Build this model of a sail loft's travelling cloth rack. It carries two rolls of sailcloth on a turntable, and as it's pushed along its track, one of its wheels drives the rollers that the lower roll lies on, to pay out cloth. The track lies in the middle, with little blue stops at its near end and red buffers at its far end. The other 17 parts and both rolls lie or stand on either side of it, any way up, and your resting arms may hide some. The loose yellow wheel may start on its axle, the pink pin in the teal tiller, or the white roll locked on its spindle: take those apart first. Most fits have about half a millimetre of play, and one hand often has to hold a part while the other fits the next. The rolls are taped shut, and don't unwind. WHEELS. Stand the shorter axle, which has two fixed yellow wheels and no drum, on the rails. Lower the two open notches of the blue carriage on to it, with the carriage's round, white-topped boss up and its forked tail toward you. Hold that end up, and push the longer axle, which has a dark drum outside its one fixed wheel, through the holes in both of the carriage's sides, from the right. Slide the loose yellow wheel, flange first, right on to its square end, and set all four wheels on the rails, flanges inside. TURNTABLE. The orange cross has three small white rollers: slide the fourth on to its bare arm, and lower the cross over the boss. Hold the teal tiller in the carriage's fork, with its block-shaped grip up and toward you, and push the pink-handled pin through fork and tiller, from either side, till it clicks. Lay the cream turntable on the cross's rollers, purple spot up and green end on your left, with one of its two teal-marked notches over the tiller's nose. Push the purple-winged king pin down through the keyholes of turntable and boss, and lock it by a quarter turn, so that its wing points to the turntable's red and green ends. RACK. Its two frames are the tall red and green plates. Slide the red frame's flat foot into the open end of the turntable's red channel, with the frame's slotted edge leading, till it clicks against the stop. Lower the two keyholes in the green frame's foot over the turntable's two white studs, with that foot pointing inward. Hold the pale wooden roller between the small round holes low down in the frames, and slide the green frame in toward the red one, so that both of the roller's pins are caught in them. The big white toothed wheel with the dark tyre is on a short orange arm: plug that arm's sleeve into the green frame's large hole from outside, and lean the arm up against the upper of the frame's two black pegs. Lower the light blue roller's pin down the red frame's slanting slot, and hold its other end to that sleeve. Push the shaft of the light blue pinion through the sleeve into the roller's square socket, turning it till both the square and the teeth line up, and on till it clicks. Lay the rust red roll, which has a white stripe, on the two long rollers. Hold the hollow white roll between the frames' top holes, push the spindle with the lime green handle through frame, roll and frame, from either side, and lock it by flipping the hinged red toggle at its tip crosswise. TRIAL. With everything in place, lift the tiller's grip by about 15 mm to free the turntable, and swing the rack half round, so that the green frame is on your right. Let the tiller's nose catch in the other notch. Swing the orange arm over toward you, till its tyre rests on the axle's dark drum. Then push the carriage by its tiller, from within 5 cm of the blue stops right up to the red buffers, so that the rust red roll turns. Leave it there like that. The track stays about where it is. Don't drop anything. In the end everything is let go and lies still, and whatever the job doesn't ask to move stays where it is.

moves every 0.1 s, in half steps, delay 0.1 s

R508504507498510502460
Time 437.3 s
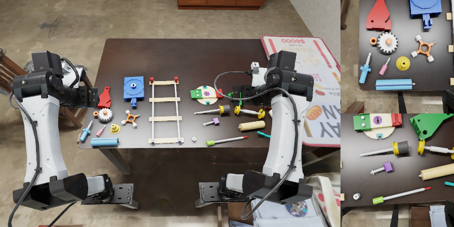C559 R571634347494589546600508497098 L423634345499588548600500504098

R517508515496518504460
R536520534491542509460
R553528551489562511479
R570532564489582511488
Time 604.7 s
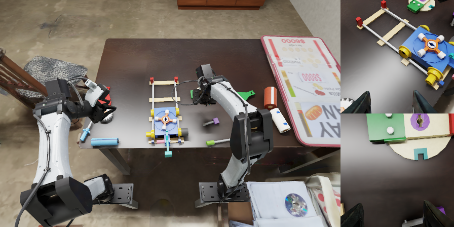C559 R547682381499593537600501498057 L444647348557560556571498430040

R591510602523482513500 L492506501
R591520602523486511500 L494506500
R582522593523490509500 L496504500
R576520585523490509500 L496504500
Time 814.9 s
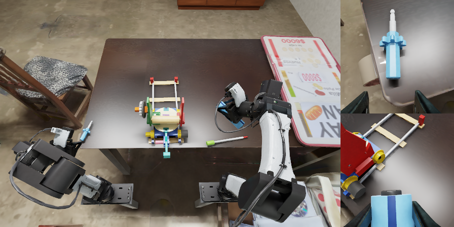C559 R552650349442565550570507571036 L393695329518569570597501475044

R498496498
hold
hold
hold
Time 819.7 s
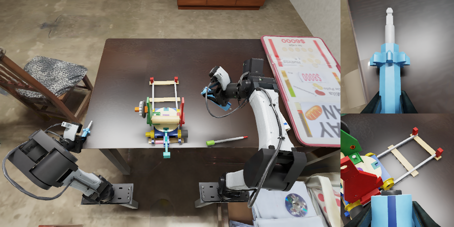C559 R532642366427560534545505589036 L396705338519573566597497475017

R356464563507454522490 L500440504502502502490
R353470556507456522490 L501418508504504504490
R348480540505456522490 L514420523513516511490
R344484532503456522490 L528434536519528515490
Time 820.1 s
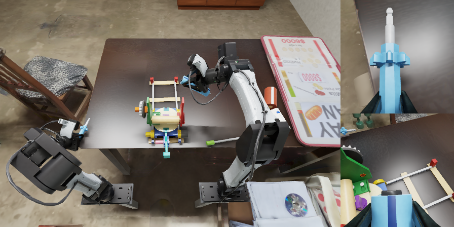C559 R510640374418554517524505597036 L394695340517572567597502474017

R347498520503460518490 L554458555529546522490
R352512511501462514490 L565466570540558528490
R388544499496474498490 L573464579552566535490
R416568495495484482490 L577464583561570538490
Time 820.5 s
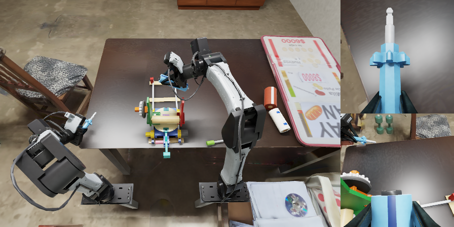C559 R487642376414551501504504600036 L403691348526567570586517452017

R455592491494494466490 L587468575565572540490
R479606489497498454490 L593468568567572538490
R497608486497498450490 L598468560571572538490
R505608482497498448490 L602466552572572535490
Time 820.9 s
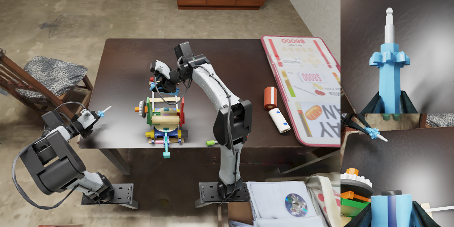C559 R482654373423564499502505600036 L416688358540553574559547434017

R509602477491496454490 L609462539574572535490
R510596475487496461490 L612460531574570533490
R512584475480496471490 L611460519574568531490
R512576475477496477490 L609462509572564527490
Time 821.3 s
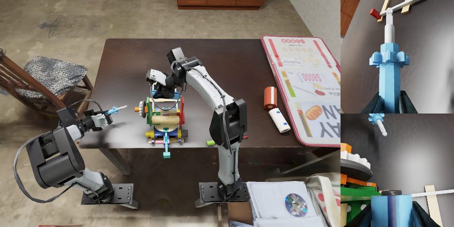C559 R483663371435576498503505600036 L433685363558539572526575439017

R509562477479496485490 L594468498562552522490
R505548482483496489490 L584472493553544517490
R501536486488496493490 L564478492539530510490
R501534486488498493490 L550482493526520504490
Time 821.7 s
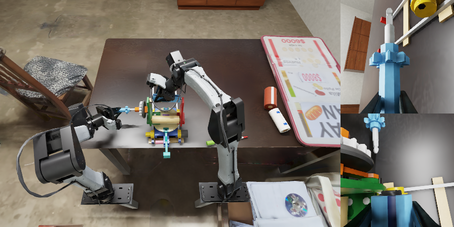C559 R484667370438578494503509600036 L445681364570529565505589456017

R499534488490498493490 L532490492516512501490
R499534488490498493490 L520494493510508497490
R499532490490498493490 L512496493506506498490
R499526490492498495490 L511498491504506496490
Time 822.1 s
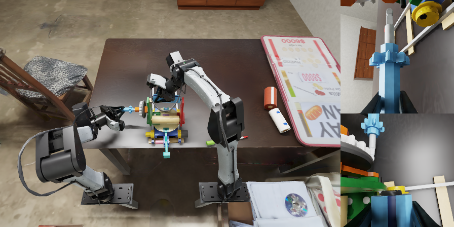C559 R484669370439579492503512599036 L448680364571526565502592461017

R497512492496498496490 L511500491502506496490
R498498494 L511498491502506496490
R498496498 L511500491502504496490
R500494500 L510500493
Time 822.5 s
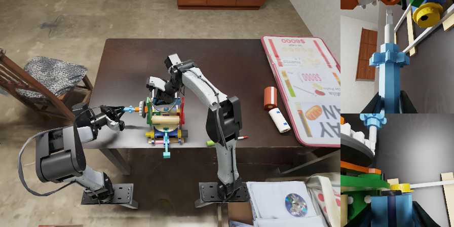C559 R484672369441580490502514599036 L448680363573525564502592462017

R500494502 L506500496
R500494502
R500494502
R500494502
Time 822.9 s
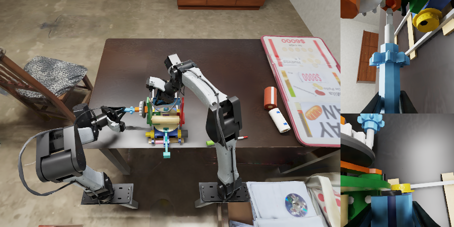C559 R484672368441580490502515599036 L449680363573524563503593462017

R500494502
R500494502
R500496502
R502498498498498502490
R504500494
R501506490494498500490
